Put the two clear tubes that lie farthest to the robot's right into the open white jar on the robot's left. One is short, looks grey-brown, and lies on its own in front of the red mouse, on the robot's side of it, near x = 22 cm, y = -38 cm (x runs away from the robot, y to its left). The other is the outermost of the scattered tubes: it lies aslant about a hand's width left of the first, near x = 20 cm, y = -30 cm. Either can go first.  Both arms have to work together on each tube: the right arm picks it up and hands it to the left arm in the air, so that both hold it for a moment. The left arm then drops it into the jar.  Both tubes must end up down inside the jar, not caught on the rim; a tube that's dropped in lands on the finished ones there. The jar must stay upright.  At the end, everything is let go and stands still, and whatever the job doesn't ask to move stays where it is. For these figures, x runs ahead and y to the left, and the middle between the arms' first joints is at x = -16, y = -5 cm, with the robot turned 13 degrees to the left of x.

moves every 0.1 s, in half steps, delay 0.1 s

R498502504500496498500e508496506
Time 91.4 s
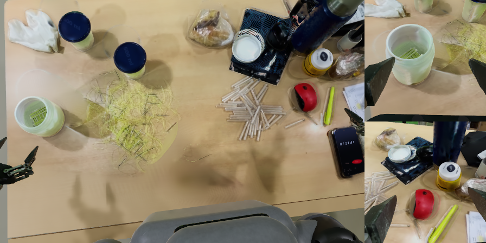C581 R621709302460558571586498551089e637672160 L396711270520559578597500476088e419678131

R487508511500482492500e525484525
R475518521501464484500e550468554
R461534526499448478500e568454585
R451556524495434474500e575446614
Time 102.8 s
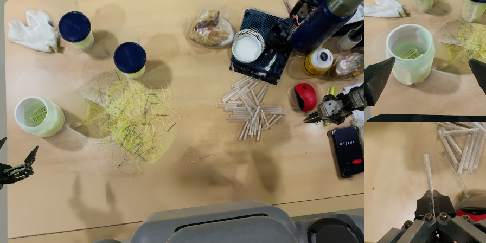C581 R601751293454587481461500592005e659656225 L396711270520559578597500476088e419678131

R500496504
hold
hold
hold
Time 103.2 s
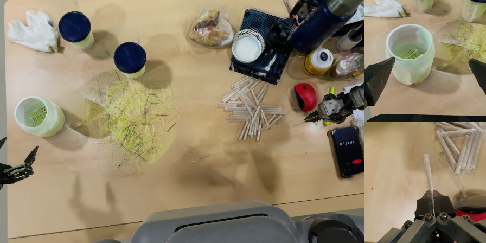C581 R601751293454587481461499592005e659657224 L396711270520559578597500476088e419678131

hold
hold
hold
R480494507502502504495e500500502
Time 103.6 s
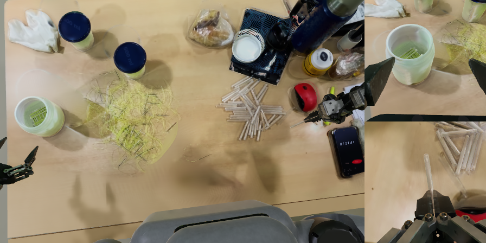C581 R601751293454587481461499592005e659657225 L396711270520559578597500476088e419678131

R421476530505506514495e497500520
R345450553509510528495e494502544
R283424562508512538495e491502568
R251404551504516540495e484502581
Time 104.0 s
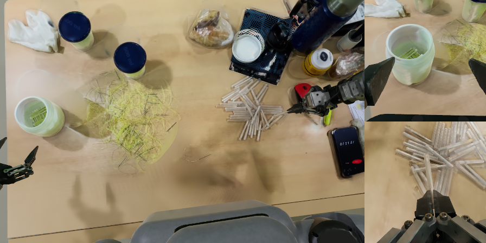C581 R574741303437577490471489595005e658657232 L396711270520559578597500476088e419678131

R244394530498518540495e478500589
R258394503490516536495e474498591
R287410474485514525495e468498591
R322428454483510517495e466498583
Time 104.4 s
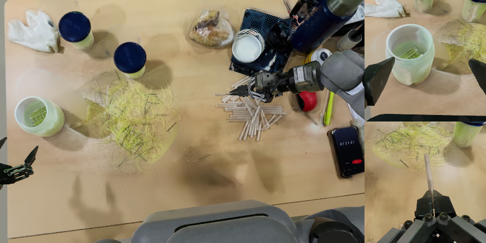C581 R526721308419559498491491599005e653657248 L396711270520559578597500476088e419678131

R363450442484506509495e469498569
R404470448488502501495e474498553
R444484461494500500495e482498533
R475490481e491498514
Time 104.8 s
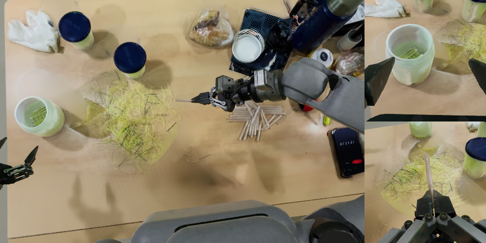C581 R506714298417556496495500600005e649657259 L396711270520559578597500476088e419678131

R494496494
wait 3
L504498504500502500500e494498504
L513496519500508502500e477490513
L530490537500518504500e455478528
